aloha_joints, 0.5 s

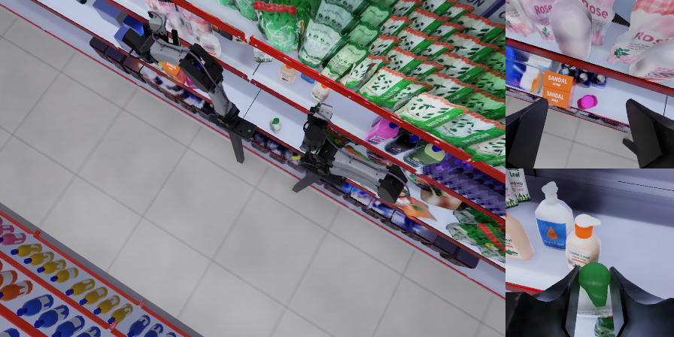R joints 85 32 10 15 78 2, 180 -93 501, 99 12 -3, 12 -99 8, 31. L joints 86 99 74 -35 57 55, 157 605 476, 86 20 -48, 23 -97 2, 86. Camera -335 -48 1588, 15 8 -99, 46 -89 0
[1.496, 1.736, 1.290, -0.613, 0.991, 0.965, 0.99, 1.481, 0.558, 0.177, 0.268, 1.355, 0.036, 0.36]

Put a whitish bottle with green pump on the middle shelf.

[1.496, 1.736, 1.290, -0.613, 0.991, 0.965, 1.00, 1.416, 0.492, 0.163, 0.378, 1.354, -0.065, 0.21]
